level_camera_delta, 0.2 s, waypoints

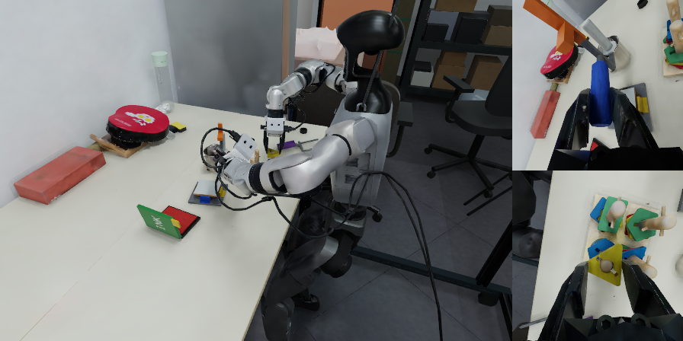R 57 531 879, -2 97 -25, -100 -1 4, 35. L -97 479 746, -32 36 88, 70 72 -3, 20. Camera 627, 0 57 82, 100 0 0

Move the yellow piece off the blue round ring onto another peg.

R502478498499500499490 L500500500500500500488
